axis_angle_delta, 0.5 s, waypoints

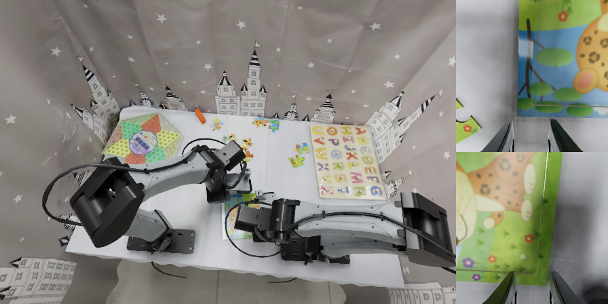R 45 -83 34, 14 2 -99, 17 -99 0, 26. L 148 56 35, 0 -15 -99, -99 -17 3, 26. Camera -120 20 827, 47 3 -88, 6 -100 0

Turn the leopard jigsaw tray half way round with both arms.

right position: 0.7 0.0 0.6; rotation: 0.13 -0.82 -0.55 4.0; gripper: 2.7
left position: 0.6 -0.7 0.8; rotation: -0.71 -0.34 -0.62 3.3; gripper: 2.6
